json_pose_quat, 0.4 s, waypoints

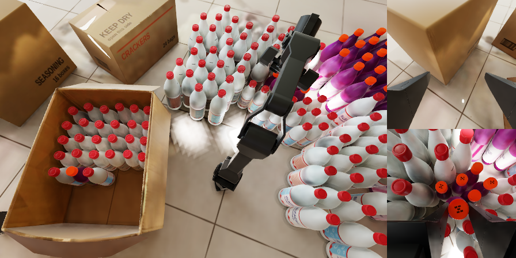R 308 -679 227, 30 -43 -85, -81 -58 1, 26. L 348 397 287, 76 0 -64, 0 -100 -1, 86. Camera -72 -260 757, 39 -8 -92, -18 -98 1
{"right": {"position": [0.308, -0.679, 0.227], "rotation": [0.128, 0.857, -0.438, 0.239], "gripper": 0.026}, "left": {"position": [0.348, 0.397, 0.287], "rotation": [0.003, -0.907, 0.001, -0.421], "gripper": 0.086}}

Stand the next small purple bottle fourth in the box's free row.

{"right": {"position": [0.300, -0.646, 0.365], "rotation": [0.141, 0.858, -0.388, 0.305], "gripper": 0.013}}
